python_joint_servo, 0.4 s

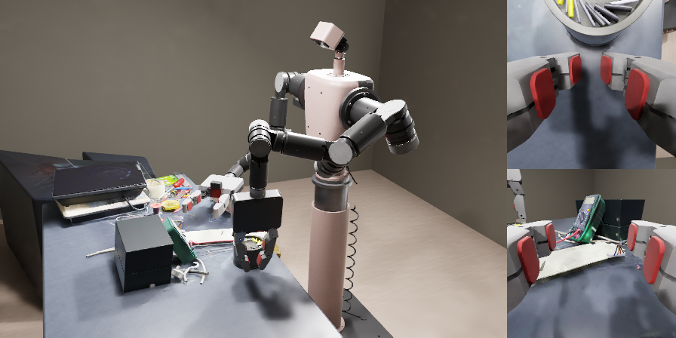R joints -83 95 -144 74 39 6 144, 569 67 88, 64 77 -6, 77 -64 -3, 105. L joints -153 -77 125 -49 -48 100 77, 490 408 32, -1 -17 -98, -99 14 -1, 32. Camera 956 1674 845, -32 -88 -34, -94 35 0
right.servo_j([-1.452, 1.654, -2.519, 1.286, 0.676, 0.106, 2.520])
right.gripper.move(0.105)
left.servo_j([-2.668, -1.351, 2.189, -0.858, -0.832, 1.751, 1.345])
left.gripper.move(0.032)

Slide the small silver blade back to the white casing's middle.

right.gripper.move(0.106)
left.servo_j([-2.643, -1.358, 2.189, -0.926, -0.830, 1.774, 1.293])
left.gripper.move(0.031)
